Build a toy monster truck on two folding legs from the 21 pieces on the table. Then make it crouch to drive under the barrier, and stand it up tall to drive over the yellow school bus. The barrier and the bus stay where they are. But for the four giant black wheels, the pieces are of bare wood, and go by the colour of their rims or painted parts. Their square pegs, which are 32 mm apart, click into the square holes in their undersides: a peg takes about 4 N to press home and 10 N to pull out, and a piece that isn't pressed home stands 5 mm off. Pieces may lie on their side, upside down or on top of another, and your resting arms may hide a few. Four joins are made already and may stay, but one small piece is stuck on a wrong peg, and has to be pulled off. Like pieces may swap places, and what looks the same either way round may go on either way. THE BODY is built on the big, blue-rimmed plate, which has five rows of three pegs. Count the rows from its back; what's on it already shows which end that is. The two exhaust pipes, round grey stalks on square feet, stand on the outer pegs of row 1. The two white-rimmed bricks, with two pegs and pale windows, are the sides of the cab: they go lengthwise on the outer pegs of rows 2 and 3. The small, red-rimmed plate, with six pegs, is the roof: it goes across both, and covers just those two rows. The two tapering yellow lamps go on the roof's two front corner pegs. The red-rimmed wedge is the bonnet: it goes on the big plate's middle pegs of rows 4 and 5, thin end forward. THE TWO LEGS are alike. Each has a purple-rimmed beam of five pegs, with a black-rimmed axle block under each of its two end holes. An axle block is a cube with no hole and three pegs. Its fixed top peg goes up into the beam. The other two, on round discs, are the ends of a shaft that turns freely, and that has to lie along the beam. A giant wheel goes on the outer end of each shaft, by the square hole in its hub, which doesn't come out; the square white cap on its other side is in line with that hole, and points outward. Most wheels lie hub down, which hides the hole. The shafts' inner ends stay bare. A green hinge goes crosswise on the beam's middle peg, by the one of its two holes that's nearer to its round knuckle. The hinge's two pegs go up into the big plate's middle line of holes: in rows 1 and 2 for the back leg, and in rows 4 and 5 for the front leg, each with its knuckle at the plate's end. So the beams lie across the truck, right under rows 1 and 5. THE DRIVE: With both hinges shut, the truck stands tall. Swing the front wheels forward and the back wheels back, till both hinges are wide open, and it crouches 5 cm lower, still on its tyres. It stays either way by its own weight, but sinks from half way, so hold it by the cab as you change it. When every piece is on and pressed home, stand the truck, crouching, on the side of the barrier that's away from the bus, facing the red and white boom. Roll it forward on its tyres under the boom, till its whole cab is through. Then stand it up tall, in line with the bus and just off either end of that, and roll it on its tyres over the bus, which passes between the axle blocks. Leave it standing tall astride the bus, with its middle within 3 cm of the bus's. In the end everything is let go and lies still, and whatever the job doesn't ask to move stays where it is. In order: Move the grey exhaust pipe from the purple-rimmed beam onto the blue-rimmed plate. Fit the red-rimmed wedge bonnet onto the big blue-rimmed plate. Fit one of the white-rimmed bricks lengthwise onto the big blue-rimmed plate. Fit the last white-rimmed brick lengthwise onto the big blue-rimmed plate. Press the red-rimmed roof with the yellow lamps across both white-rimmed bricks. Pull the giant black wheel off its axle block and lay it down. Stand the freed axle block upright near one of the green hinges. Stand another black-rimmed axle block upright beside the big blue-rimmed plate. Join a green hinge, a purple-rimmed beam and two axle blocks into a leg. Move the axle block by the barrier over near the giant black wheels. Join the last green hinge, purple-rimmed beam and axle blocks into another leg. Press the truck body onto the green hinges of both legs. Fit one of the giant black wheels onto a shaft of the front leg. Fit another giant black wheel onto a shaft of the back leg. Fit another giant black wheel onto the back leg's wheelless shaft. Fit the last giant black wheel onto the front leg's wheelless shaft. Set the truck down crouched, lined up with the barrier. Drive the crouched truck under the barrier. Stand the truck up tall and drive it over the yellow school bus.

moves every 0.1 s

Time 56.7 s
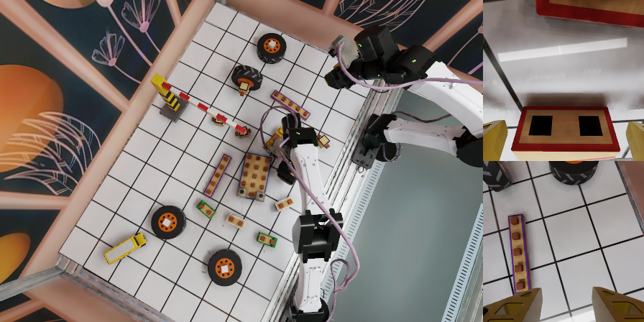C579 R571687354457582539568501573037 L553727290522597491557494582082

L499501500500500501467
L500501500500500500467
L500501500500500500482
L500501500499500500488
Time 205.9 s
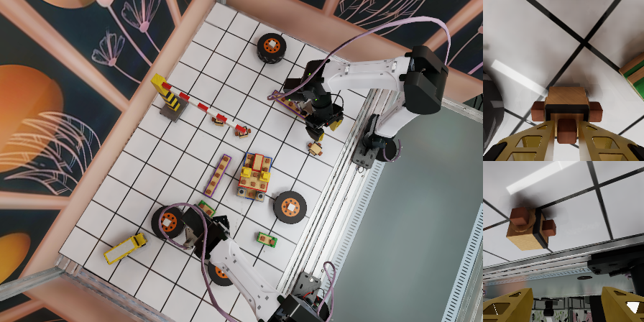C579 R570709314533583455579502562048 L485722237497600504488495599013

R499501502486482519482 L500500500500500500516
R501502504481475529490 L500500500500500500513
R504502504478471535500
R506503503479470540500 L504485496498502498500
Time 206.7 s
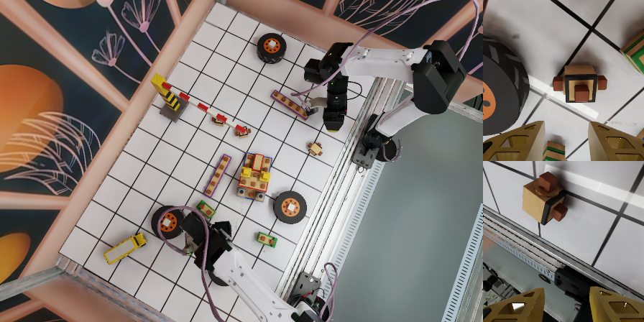C579 R578710320512578439524557578034 L486709232495600506493494600027

R498505502493471553500 L472440456512516523500
R495505502497472554500 L478452445508518526500
R493506502500473555500 L485464440504519528500
R491507502505474556500 L490474443499518528500
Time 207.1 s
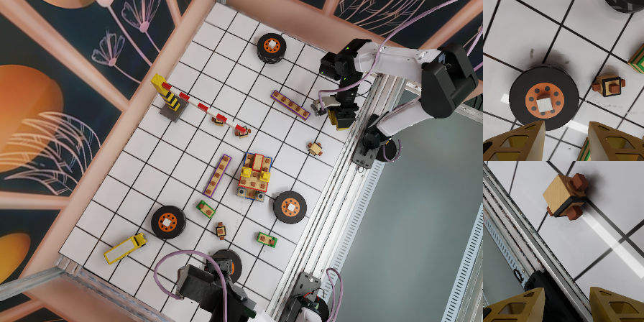C579 R582711321493576435478563575034 L484693211473595516506485599027

R489507501508475557500 L491477448497517529500
R486508500512478556500 L493481457495514528500
R484509501514480556500 L493484462493512526500
R482509500516485552500 L495489471494508521500
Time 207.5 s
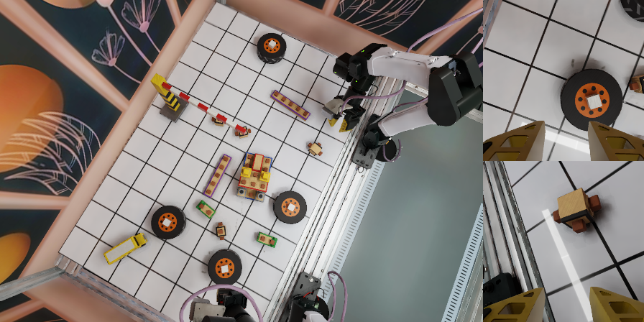C579 R583714321472572436439539569034 L489690194454587514517493598027

R480509500517488548500 L495492476495505517500
R479509498516494541500 L491493488497504512500
R478508497514498536500 L487493497499504509500
R482509493508500524500 L483492503500504507500
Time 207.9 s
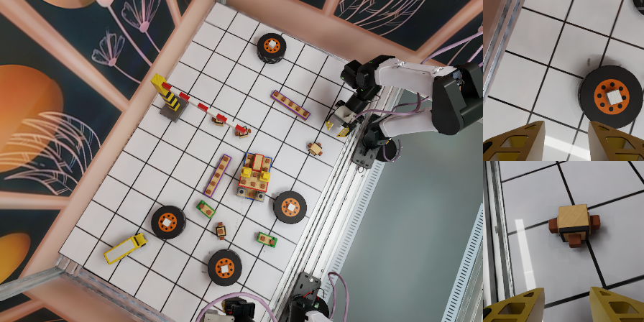C579 R582719318456567440426511567034 L492690189448585512519498598027

R486509490504500515500 L483493503501503507500
R488505494502501510500 L483493503501502507500
R489502496502502508500 L483493503501501506500
R489499500501503508500 L485494503501501506500
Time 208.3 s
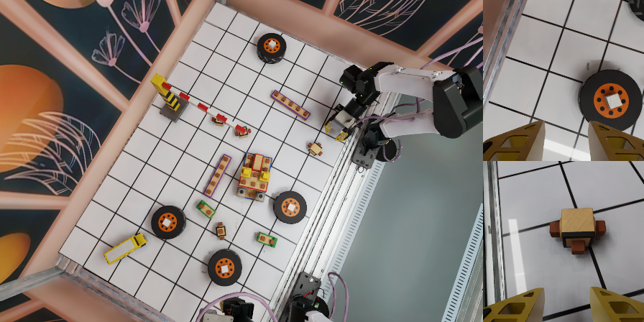C579 R581721316454566441424505565034 L490689189446583513520498598027

R490499500500503507500 L488496502501501504500
R491499499499503507500 L492496501501500503500
R491499499499503506500 L496498501
R493499499499503505500
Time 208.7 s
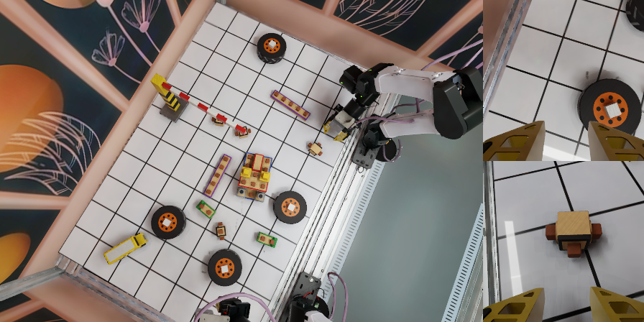C579 R580721316451565442425503566034 L488689189444581514521498598027

R494498500500502504500
R496498500500502503500
R498499500
hold
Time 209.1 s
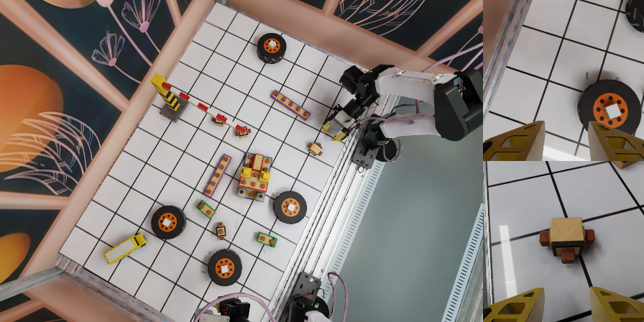C579 R578720316448563443426500568034 L488689189443581514521498598027

hold
hold
R496503500
R491506499501501500500
R489508497501500500500
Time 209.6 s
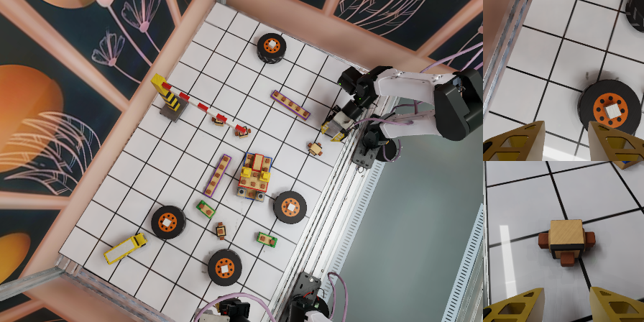C579 R577722315448563442426501567034 L488689189443581514521498598027

R489509497
R489508499501501501500
R489507499
R489507499
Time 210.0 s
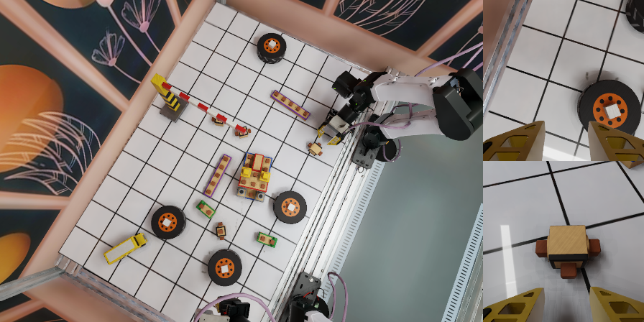C579 R575724313449563441425501566034 L487689189443581514521498598027

R489507498501501501500
R490506499
R491505499
R492505500
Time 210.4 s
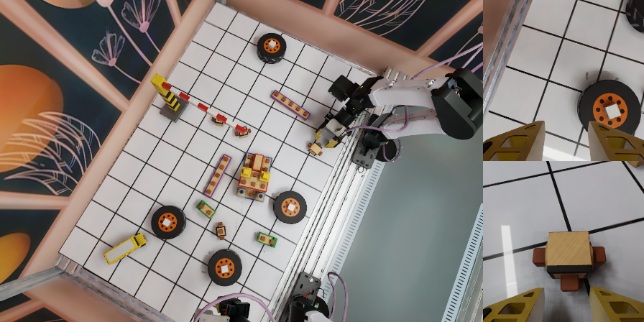C579 R574726311450563441425502566034 L487689189443581514520498598027

R493504499501500502500
R494503500
R495502499
R497502500
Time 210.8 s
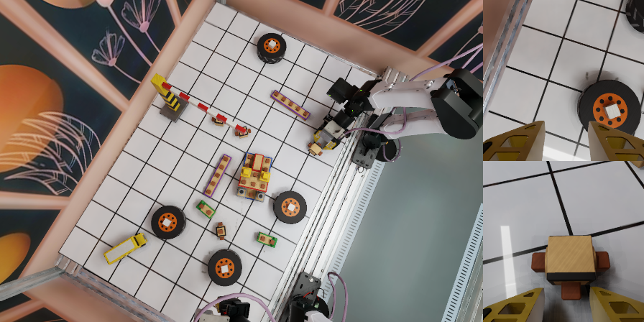C579 R573727309450563441425502566034 L488689189443581514520498598027

R497501501
R496500503
R496499503
R497499502
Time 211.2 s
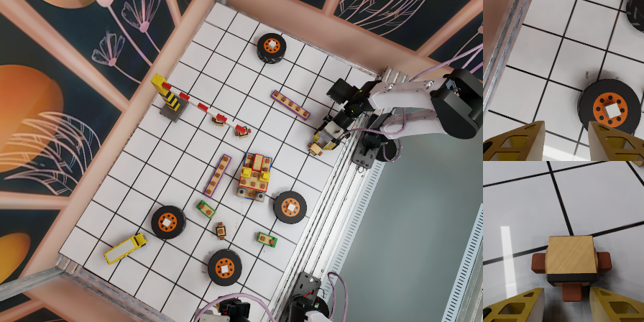C579 R573728309450563441425502566034 L488689189444581514520498598027

R497500502
R497500502
R498500501
hold
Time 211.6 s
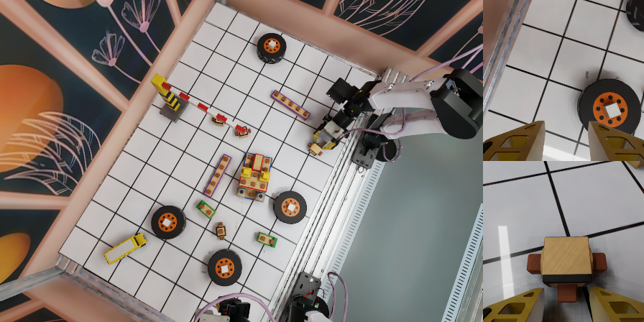C579 R572728310449563442425500566034 L488689189444582514520498598027

hold
R500500500500500499466
R500500500500500499466
R501500500500500499487
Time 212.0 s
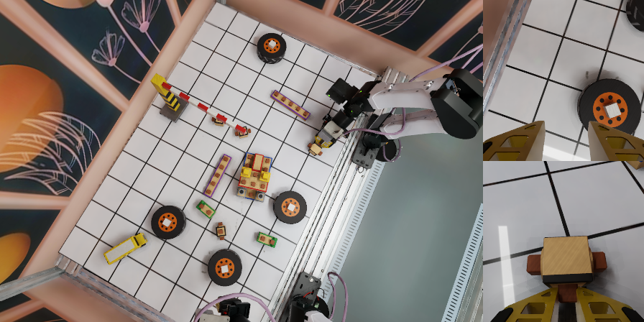C579 R572728310449563441425500566013 L488689189444582514520498598027

R500500501500500499488
R500500501500500500488
R500500501500500500488
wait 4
R505487497496503493490
R511475493491506487490
R503466498485517478490
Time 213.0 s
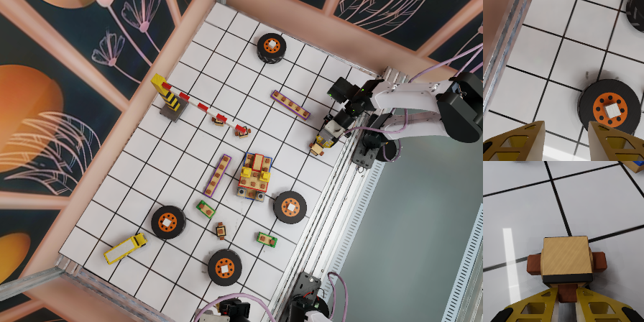C579 R572723309450563441427505568013 L488689189444581514520498598027

R495465503480526470490
R491473504476532463490
R489479504475534461490
R489486503476535460490
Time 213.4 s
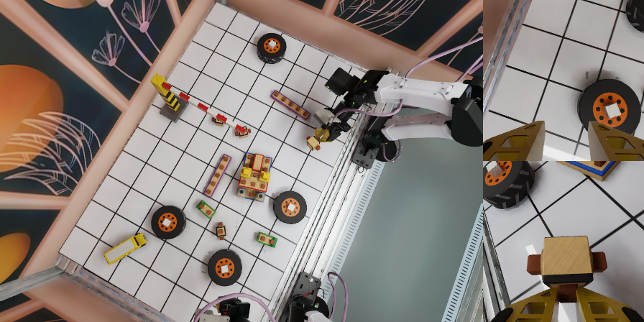C579 R567713311451564441453538580013 L488689189444581514520498598027

R488489504476536460490
R486492504477537460490
R484492505479537461490
R482493505480537461490
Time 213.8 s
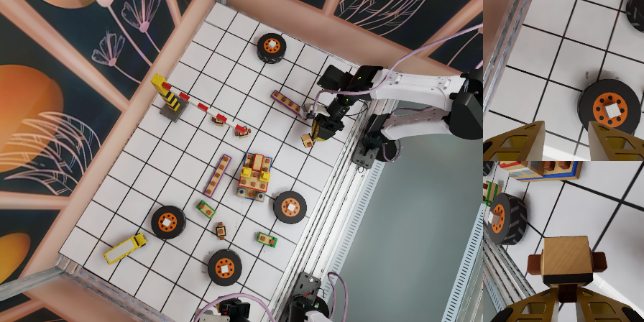C579 R562710311455567440497566575013 L488689189444581514520498598027

R481494505481538462490
R480496505481539462490
R480497505482539462490
R477498505483539463490
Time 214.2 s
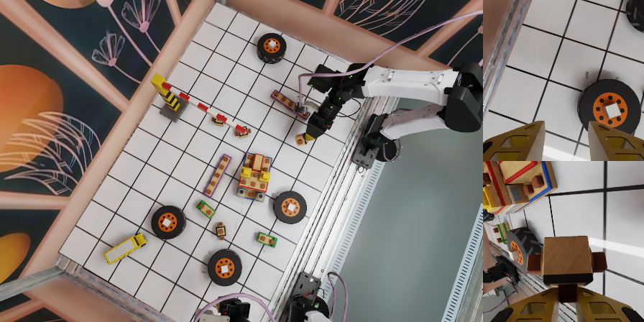C579 R556708310460569440545572553013 L488689189444581514520498598027

R475498505484539464490
R474499504485540464490
R473499504486540465490
R471501503487541466490
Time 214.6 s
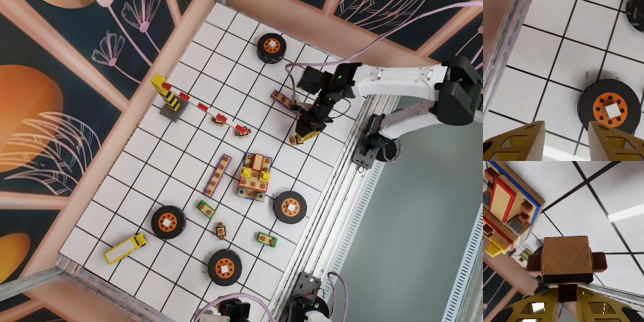C579 R551707309465572440578558523013 L488689189444581514520498598027

R470502503488541466490
R469505502489541467490
R468506502489541468490
R468509502491537472490
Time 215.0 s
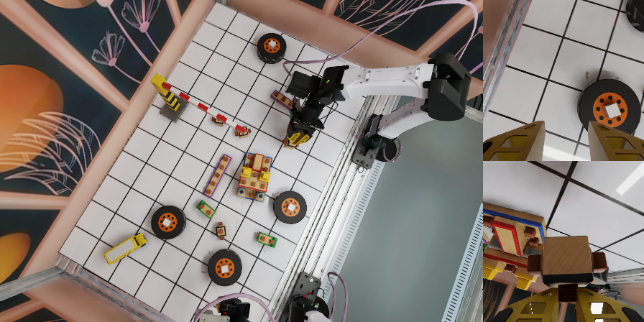C579 R543708307470575441595523480013 L488689189444581514520498598027

R468511502493534476490
R471519502496526483490
R475525502498520488490
R485529503500512493490
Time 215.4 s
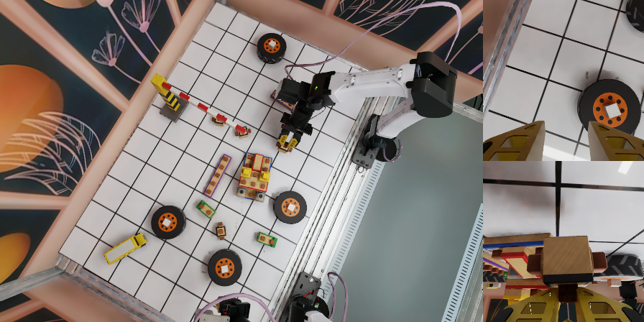C579 R538712305471575441591504459013 L488689189444581514520498598027

R495532503502506494490
R500526503503503496490
R500518503504502497490
R499511503504501499490
